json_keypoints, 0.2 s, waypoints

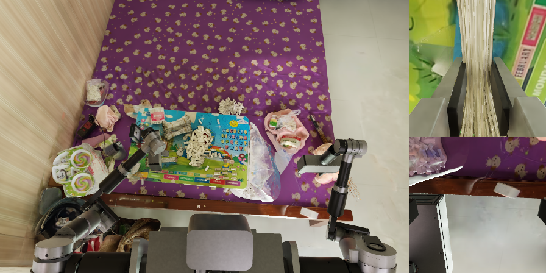R 385 -422 119, -2 0 -100, 1 -100 0, 82. L 458 235 39, 0 -1 -100, -100 -10 0, 14. Camera 20 29 1293, 41 0 -91, 2 -100 1
{"right": {"points": [387.9, -421.9, 239.0, 384.7, -371.5, 118.8, 385.2, -473.4, 119.2]}, "left": {"points": [458.1, 235.9, 158.8, 441.2, 233.5, 38.8, 474.6, 236.8, 38.8]}}

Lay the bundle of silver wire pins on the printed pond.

{"right": {"points": [387.2, -420.0, 238.1, 384.1, -369.9, 117.9, 384.8, -471.1, 118.3]}, "left": {"points": [458.1, 237.4, 149.4, 443.9, 234.8, 29.5, 471.3, 237.4, 29.4]}}
